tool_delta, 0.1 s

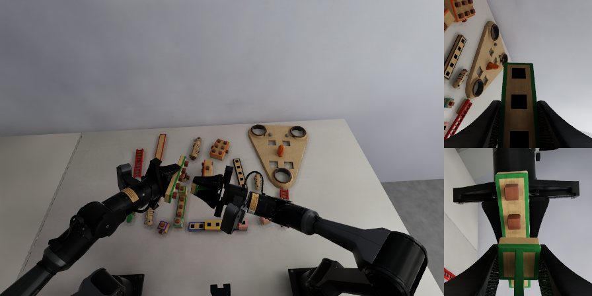R -79 540 295, -96 -13 23, 21 -91 35, 31. L -148 543 340, 55 36 75, 22 -93 28, 31. Camera 887, -2 79 62, 100 3 0

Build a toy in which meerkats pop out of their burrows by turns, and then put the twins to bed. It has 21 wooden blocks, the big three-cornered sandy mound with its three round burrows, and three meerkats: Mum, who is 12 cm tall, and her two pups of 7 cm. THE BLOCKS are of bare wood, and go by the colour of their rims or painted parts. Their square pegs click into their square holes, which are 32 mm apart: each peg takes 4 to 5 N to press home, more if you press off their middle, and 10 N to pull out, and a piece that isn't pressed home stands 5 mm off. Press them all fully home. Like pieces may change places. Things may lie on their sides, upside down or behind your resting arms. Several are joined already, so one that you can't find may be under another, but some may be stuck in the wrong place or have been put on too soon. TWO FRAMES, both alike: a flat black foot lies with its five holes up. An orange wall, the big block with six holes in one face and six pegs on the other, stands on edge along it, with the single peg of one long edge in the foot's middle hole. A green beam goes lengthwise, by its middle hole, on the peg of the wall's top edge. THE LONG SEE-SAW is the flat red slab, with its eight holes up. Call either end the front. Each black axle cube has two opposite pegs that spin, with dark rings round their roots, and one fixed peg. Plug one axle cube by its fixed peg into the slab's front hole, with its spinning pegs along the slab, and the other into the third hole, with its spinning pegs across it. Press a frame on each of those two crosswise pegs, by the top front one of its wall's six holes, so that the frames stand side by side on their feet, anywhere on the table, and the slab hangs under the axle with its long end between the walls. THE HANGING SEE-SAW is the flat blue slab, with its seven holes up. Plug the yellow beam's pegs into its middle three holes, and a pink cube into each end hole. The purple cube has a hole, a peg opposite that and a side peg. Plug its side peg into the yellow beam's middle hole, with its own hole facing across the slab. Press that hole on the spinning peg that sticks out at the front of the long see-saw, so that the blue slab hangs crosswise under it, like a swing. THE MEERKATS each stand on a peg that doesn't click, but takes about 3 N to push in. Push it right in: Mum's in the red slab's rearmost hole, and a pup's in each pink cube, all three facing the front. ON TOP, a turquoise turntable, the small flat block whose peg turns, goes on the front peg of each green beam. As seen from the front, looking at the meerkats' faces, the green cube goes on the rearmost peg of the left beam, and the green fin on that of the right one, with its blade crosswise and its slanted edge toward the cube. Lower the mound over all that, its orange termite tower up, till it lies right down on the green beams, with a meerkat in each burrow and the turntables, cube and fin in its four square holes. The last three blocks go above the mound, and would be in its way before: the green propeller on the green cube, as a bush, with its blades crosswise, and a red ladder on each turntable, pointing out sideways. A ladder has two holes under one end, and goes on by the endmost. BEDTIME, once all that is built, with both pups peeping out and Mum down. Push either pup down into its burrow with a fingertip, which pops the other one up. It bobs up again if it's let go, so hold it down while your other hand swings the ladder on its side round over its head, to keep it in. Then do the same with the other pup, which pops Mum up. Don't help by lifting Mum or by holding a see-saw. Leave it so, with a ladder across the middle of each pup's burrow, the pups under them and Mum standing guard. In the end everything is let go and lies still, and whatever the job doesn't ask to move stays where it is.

R497495499502499501469 L500506494497501499469
